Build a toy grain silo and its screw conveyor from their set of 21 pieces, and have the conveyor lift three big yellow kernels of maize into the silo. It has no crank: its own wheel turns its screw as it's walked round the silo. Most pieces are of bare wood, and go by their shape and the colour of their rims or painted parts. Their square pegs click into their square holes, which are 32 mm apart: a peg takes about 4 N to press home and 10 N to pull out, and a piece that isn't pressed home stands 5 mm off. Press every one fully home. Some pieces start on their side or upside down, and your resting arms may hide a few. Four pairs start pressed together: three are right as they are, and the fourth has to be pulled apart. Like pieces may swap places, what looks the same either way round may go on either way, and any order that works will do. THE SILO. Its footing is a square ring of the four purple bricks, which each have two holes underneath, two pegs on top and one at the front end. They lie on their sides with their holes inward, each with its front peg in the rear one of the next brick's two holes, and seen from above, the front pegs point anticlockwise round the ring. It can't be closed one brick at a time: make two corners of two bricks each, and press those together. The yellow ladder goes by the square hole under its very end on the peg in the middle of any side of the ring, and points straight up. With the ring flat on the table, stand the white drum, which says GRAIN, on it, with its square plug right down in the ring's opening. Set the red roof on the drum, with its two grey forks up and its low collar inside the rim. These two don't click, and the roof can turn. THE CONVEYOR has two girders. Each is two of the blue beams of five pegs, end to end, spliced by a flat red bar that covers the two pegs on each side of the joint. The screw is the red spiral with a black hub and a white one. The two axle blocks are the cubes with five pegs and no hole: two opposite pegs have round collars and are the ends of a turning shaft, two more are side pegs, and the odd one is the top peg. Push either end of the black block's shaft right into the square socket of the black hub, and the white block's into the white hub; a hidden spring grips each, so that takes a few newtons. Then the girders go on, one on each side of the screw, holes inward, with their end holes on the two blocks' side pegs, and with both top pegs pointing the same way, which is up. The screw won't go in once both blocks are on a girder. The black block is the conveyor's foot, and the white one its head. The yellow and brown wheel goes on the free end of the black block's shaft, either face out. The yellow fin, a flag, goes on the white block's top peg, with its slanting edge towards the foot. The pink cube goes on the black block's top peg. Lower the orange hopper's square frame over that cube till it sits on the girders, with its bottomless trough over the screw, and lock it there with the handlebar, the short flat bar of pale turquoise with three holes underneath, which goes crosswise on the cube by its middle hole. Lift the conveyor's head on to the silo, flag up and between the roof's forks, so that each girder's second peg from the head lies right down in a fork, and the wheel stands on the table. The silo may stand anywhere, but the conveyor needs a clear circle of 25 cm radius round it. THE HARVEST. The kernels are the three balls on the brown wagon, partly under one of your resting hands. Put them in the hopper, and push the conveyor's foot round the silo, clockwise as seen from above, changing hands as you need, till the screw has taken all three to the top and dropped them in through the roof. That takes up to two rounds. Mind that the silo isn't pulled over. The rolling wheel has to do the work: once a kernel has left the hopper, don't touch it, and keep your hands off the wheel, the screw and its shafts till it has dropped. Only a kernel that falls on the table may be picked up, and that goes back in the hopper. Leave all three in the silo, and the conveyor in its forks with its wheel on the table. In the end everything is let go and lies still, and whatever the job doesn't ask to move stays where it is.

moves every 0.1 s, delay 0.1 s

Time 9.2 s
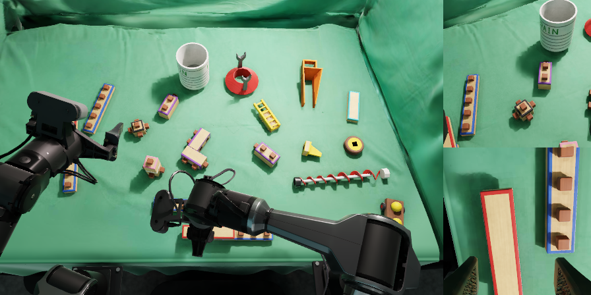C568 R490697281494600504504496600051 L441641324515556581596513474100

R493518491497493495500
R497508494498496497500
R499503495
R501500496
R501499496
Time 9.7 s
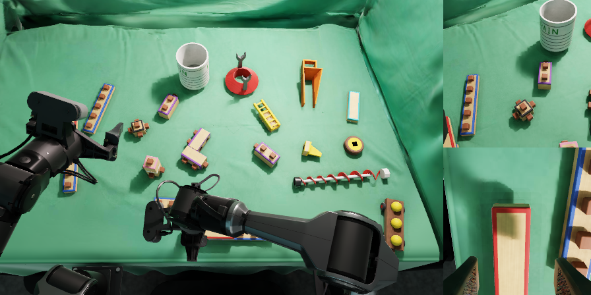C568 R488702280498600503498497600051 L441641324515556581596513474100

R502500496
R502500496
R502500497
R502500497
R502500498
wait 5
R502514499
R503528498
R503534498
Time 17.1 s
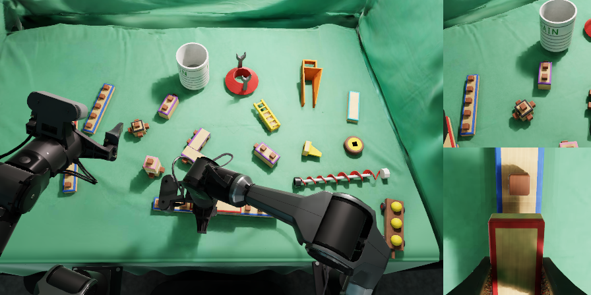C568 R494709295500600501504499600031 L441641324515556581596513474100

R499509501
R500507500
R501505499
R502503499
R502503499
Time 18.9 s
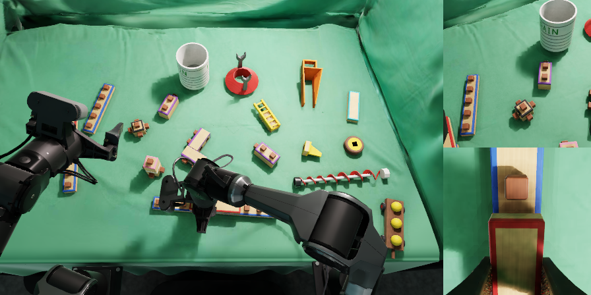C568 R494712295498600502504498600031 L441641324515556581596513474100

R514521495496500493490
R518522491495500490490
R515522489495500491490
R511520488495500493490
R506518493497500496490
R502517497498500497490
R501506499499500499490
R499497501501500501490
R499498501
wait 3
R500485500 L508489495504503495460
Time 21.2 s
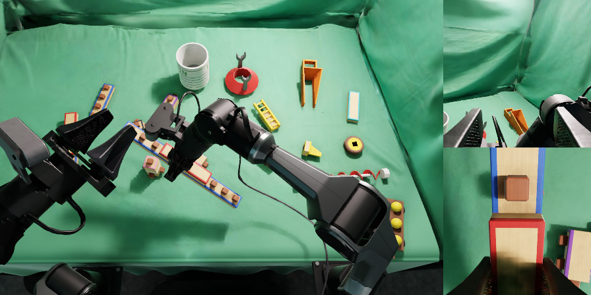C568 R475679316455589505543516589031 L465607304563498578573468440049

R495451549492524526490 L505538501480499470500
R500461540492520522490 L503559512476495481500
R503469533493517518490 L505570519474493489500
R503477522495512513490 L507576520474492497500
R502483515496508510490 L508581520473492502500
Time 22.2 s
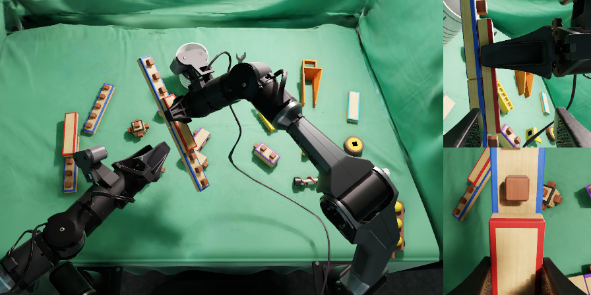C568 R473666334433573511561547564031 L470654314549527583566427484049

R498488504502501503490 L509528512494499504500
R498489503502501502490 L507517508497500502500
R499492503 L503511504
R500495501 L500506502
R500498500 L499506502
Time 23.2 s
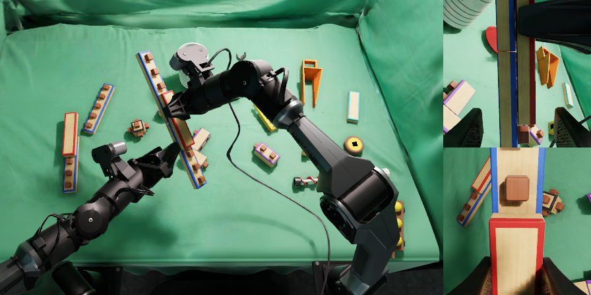C568 R472663335431571513561547564031 L473663318547536581570429491049

L500503499
L501502499
L501501499
L501501499
hold
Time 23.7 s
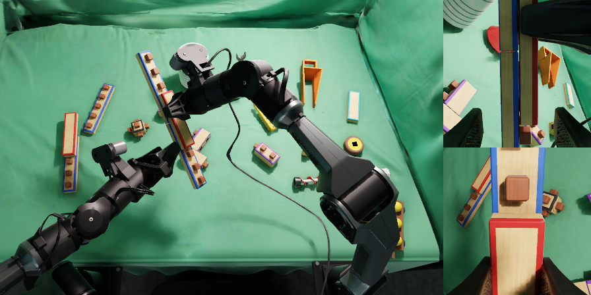C568 R472663335431571513561547564031 L473664318547536581570429491049

hold
hold
L507504509499500501500
L514508518498499501500
L516506522
L514503523
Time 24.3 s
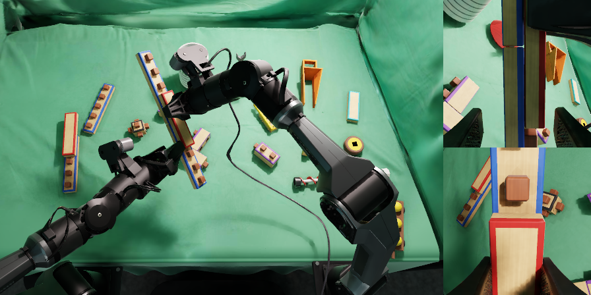C568 R472663335431571513561547564031 L476668320546540579572431493049

L508496517503499498500
L503492511504498498500
L500490507504498498500
L499490506503498498500
L499491506503498498500
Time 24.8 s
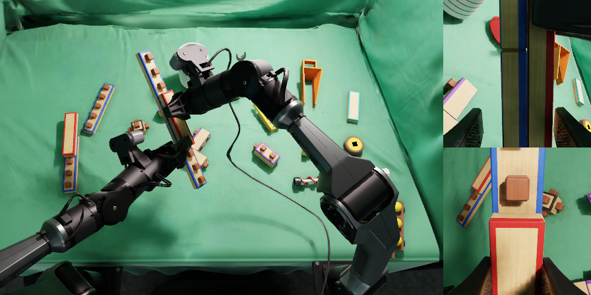C568 R472663335431571513561547564031 L479670324547541578572431493049

L499491506503498498500
L499492505503498499500
L499495503
L500498501
hold
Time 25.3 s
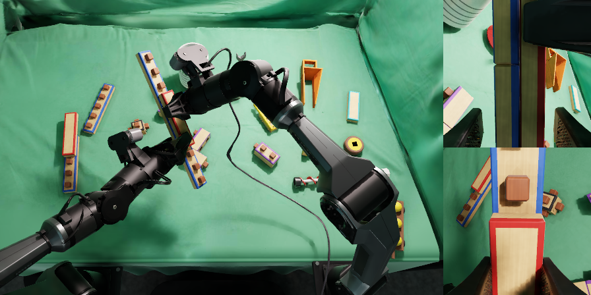C568 R472663335431571513561547564031 L478668325546538580571430493049

hold
L500500500500501500460
L500500500500501500460
L501500499499500500467
L501501498499500500470
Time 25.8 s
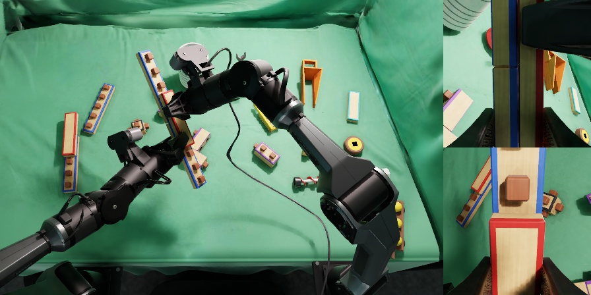C568 R472663336431571513561547564031 L478667326546538581571430492032

L500501499499500500470
L500501499499500500470
hold
hold
hold
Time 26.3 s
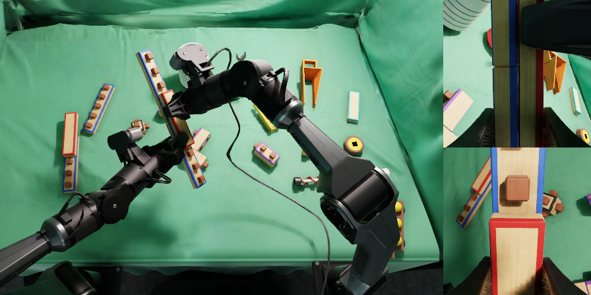C568 R472663336431571513561547564031 L478667326545538581572431493032

hold
R500501500500500500518
R500501500500500500518
R500501500500500500514
R500502500
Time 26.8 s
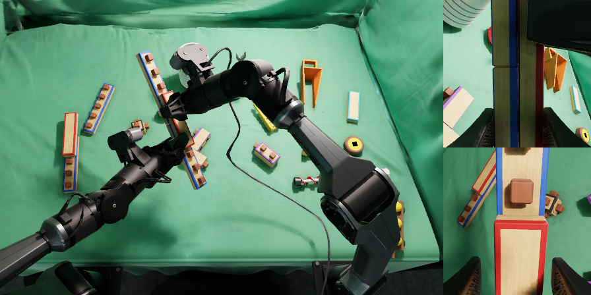C568 R472662335431571514561547564047 L478668325545539580571430494032

R500503500
R500502500
R510493498
R520483496
R524480495 L491494489
R524482494 L483489476
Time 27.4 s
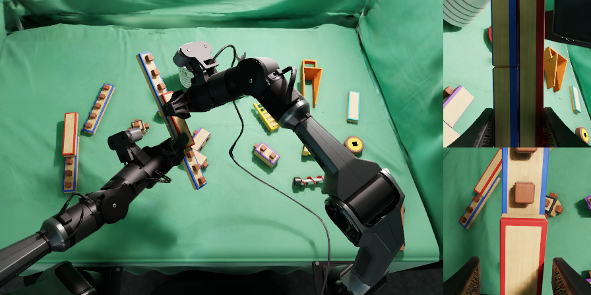C568 R475658335431570515561547564047 L478668325545539580571430494032

R515491495 L479469465505502496490
R509498497 L479452459510505492490
R504502498 L484437460517509488490
R503502498 L488429462521511487490
R503502498 L499426463523514489490
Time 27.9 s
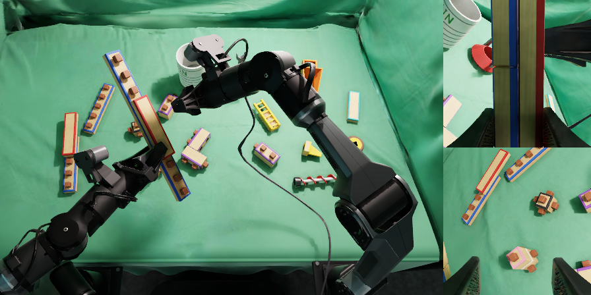C568 R479654335431570515561546564047 L468647311550519584563425479032

R503502498 L508424463525518493490
R502502499 L520424460527522499490
R501501499 L528426457530525505490
L532446453531526513490
L532464450530527518490
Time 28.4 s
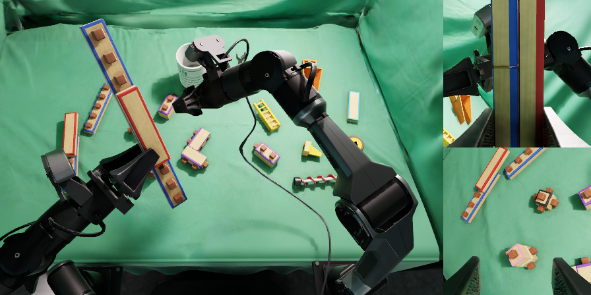C568 R480655334431571514561547564047 L474619298569491572553438442032

L528497452526525525490
L525521454522523530490
L517548460517521534490
L509564466513518535490
L500576472509516535490
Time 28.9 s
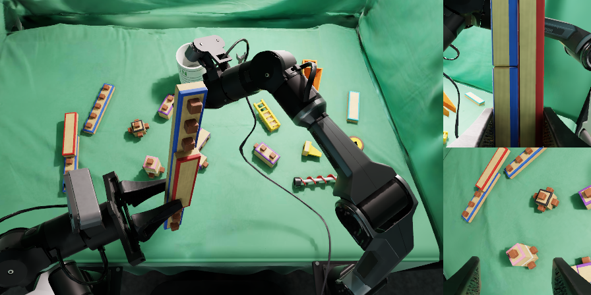C568 R480655334431571514561547564047 L486623280590505543544484411032

L493583476506514534490
L495584484502512535490
L500583490499511535490
L503582496495510537490
L503584498492509539490
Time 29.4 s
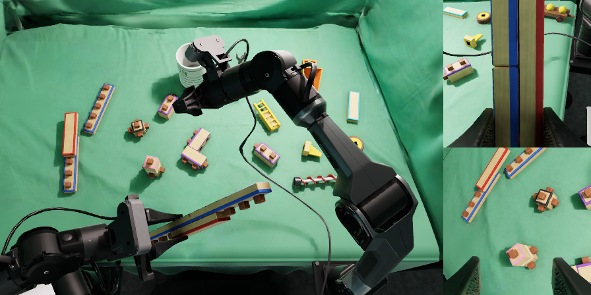C568 R480655334431571514561547564047 L487662273580554526526508404032

L501580499491510539490
L500575501491510539490
L506566506493511537490
L513561512495512536490
L515551511497509525490
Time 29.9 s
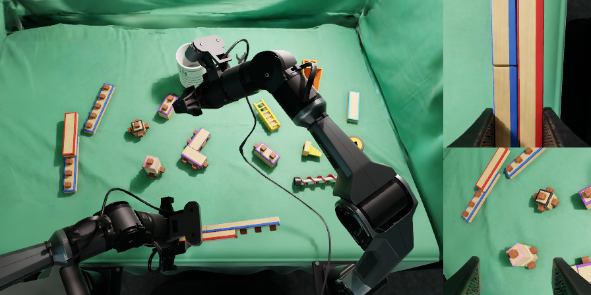C568 R480655334431571514561547564047 L487694275543590508509504400032

L512547508498505515490
L507535503499502507490
L507524502
L505512500
L501506498
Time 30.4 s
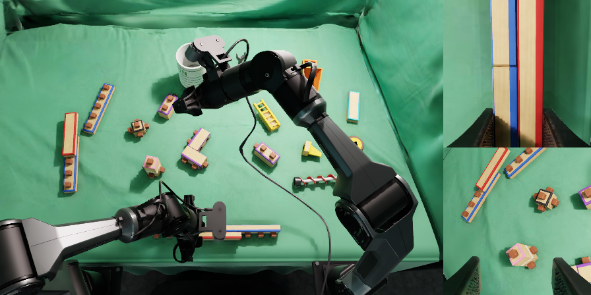C568 R480655334431571514561547564047 L491710278526596503502503400032

L499504497
L498504497
L498504497
L498504497
L499504497
L499503497
L499503497
L499503497
L498503497
L498503497
L499503497
R500500500500500500495 L499503497499500501518
R500500500500500500495 L499503497499500501518
L498503497499500501514
hold
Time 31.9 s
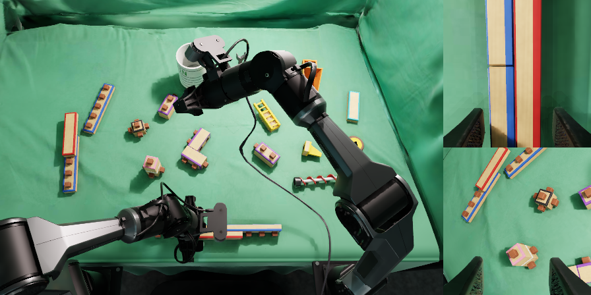C568 R480655334431571514561547564043 L491712278526597503502503400047

hold
hold
R510507502494505499500 L497485500
R520514504489511498500 L493472500
R534524505482520496500 L491467501
R543530505477527495500 L491468501
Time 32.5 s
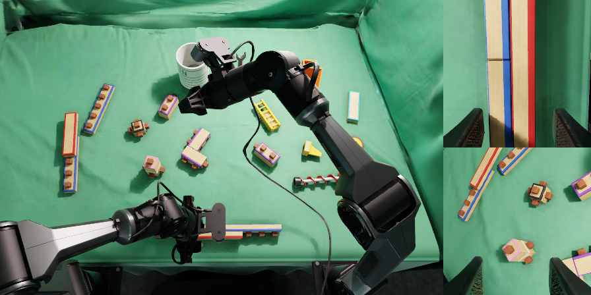C568 R484658335433573513566550556043 L490708277527596503501502400048

R549533504475531494500 L494479502
R552534503475532493500 L497488503
R552533499475533493500 L498493504
R552533495475533493500 L499494505
R552532491476534493500 L500494505
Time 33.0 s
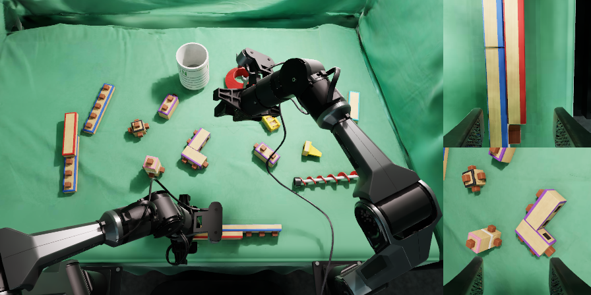C568 R506672335448585511585553498043 L488702276526597502501501400048

R552532488476534493500 L500494505
R551531484477535493500 L500496503
R550531482477535493500 L499498502
R549530478478535493500
R549529476478535492500
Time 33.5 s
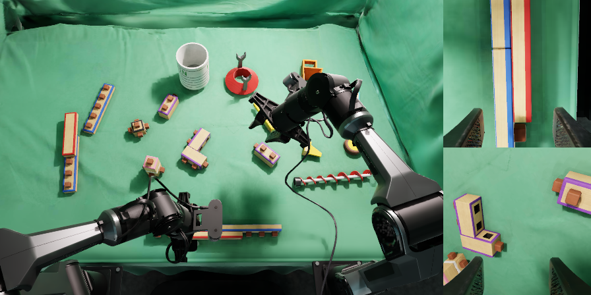C568 R524683330460591505577537448043 L488701277526596503501502400048

R547528473479536492500
R546527471479536492500
R544526468480536492500
R542525466480536491500
R534526468482532491500
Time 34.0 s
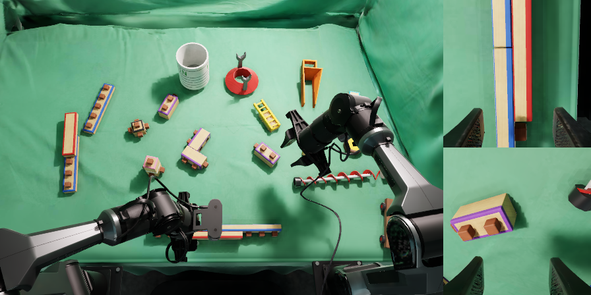C568 R542693319470595496542509410043 L488701277526596503501502400048

R528527471485527492500
R516526481491517494500
R506525491496509496500
R502517499500503498500
R501510501
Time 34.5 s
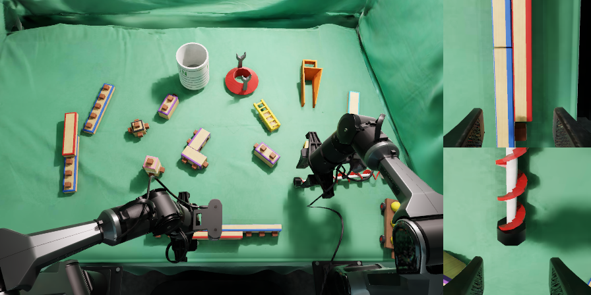C568 R550702310476596488515492401043 L488701277526596503501502400048

R501506500
R501505499
R501505499
R501505499
R500504499
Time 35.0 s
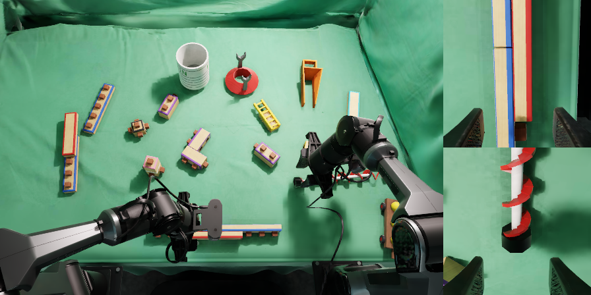C568 R550704311476596489514493401043 L488701277526596503501502400048

R500503499
hold
hold
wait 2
R496513500502501499500
R492526500504501500500
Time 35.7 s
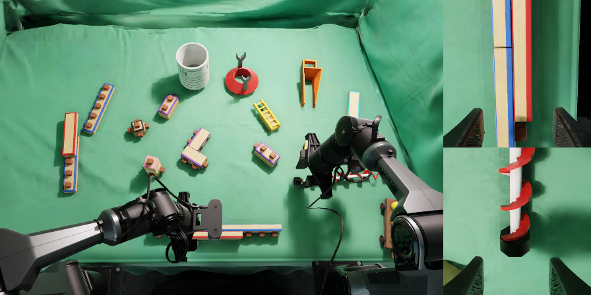C568 R550706310477597488515492401043 L488701277526596503501502400048

R491530500503501500500
R492528501
R493515502
R495506501
R497500502
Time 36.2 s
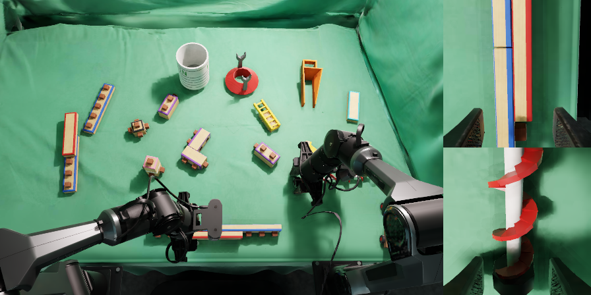C568 R549715310478597491514494401043 L488701277526596503501502400048

R498500501
R498500501
R498499501
hold
hold
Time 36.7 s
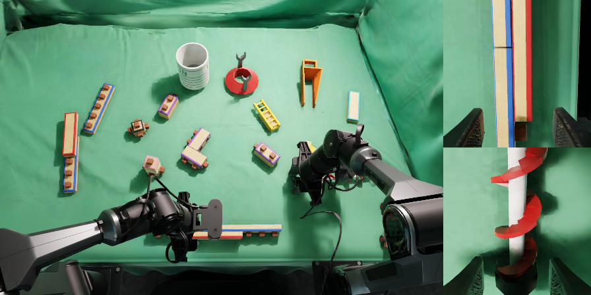C568 R548715310477597492514495401043 L488701277526596503501502400048

hold
hold
R500500500500500500460
R500500500500500500460
R500500500500500500474
R500500500500500500477
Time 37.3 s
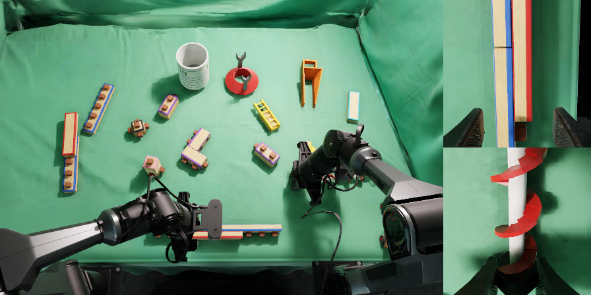C568 R548715310477597492514495401025 L488701277526596503501502400048

R500500500500500500477
R500500500500500500477
R500485500 L493493511501492498500
R500470500 L486487523502484497500
R495459505506488499490 L472479536503474495500
R492456511512476498490 L461475542503467495500
R489464512515466496490 L452473542504463494500
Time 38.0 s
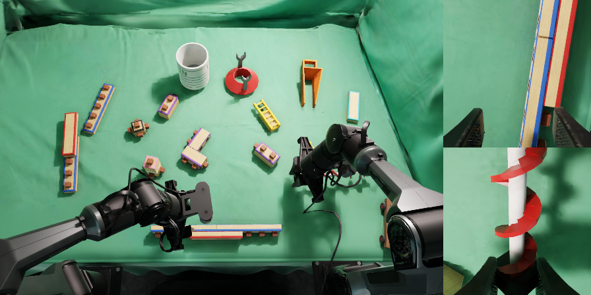C568 R546707311476597493519498402024 L483695286530595512522505403048

R488472510515462495490 L447475539504461494500
R488477508514461495490 L443477532504461494500
R488480507514460494490 L440478528505461495500
R487481506513459494490 L438479520505461495500
R487482505513459493490 L437479516505461495500
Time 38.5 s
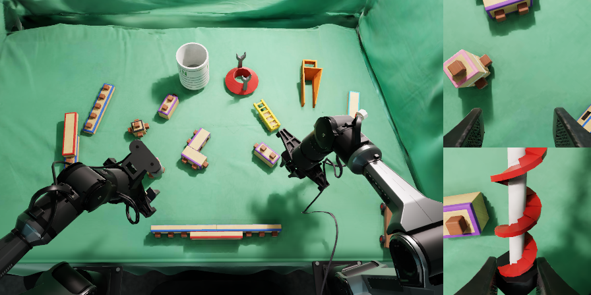C568 R540699314481598500566513426024 L459682303526590536572507431048

R487484503512459493490 L437481509506461495500
R488486502511459493490 L437482503506461495500
R488488501510459492490 L441484497507462495500
R488489500510459492490 L444486493507464495500
R489492498508459491490 L455490491505471496500
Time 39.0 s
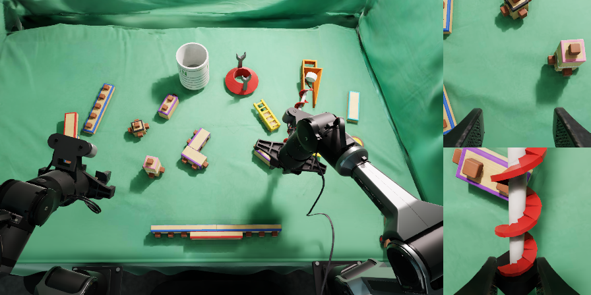C568 R535695313487599504596514476024 L432671306506582556598505482048

R490494496507459491490 L464493491504477497500
R491498495506459491490 L477497492502485498500
R491501494505459490490 L484500494501489499500
R492503492503459490490 L492502496500494500500
R493505491502459489490 L496504498
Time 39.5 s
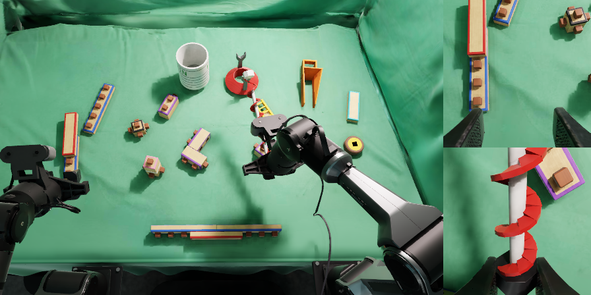C568 R531695309495600505592502539024 L419667303492578562599501511048

R495506490501459489490 L499505498
R496508489500459489490 L500505499
R498510488499459489490 L500505499
R500513486498460488490 L500505499
R502515484496460487490 L500504499
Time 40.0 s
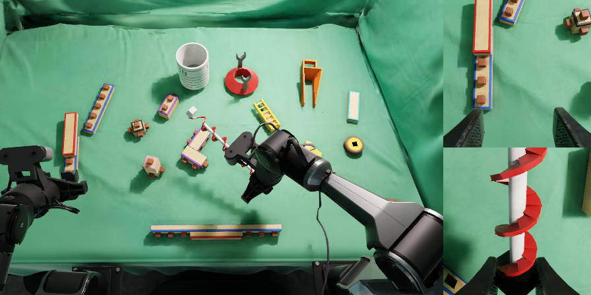C568 R529699305504600505560494580024 L418667302491579561599502512048

R504516483495460487490 L500502500
R506518483493461487490
R508520483492463487490
R508527487493472489490
R507533491495480491490
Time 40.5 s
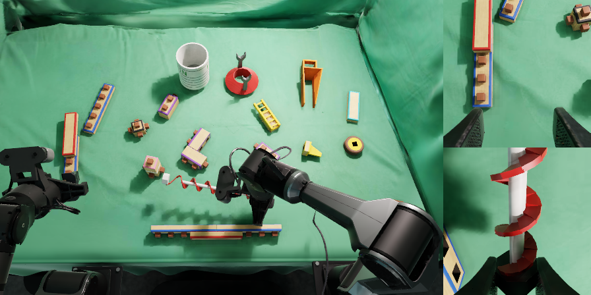C568 R531707297521598501505498600024 L418668302491579561599502512048

R505530497498489495490
R501524502501494499490
R500512504502497500490
R500505504
R501502503
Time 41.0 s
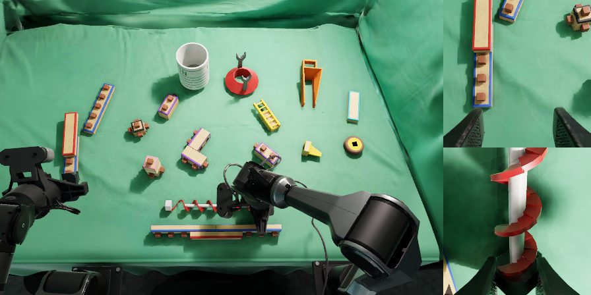C568 R532716295524597500496501600024 L418668302491579561599502512048

R502502503
R502502503
R502502503
R502501502
R502501501
R501501500
